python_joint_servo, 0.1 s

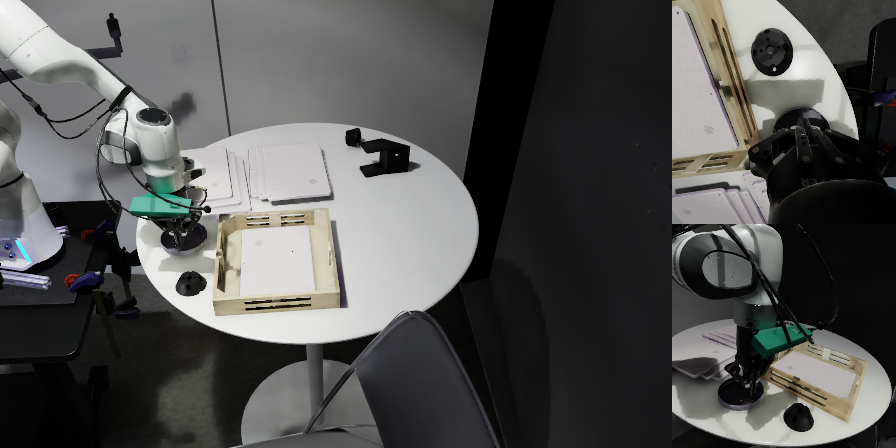R joints 11 -2 -26 -144 -1 141 -99, 443 -117 40, -1 -1 -100, -100 8 1, 7. Camera 828 -1202 1006, 0 76 -65, 100 0 0
arm.servo_j([0.190, -0.039, -0.447, -2.515, -0.016, 2.470, -1.728])
arm.gripper.move(0.007)

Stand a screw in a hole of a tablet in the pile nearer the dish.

arm.servo_j([0.193, 0.000, -0.447, -2.522, 0.034, 2.519, -1.768])
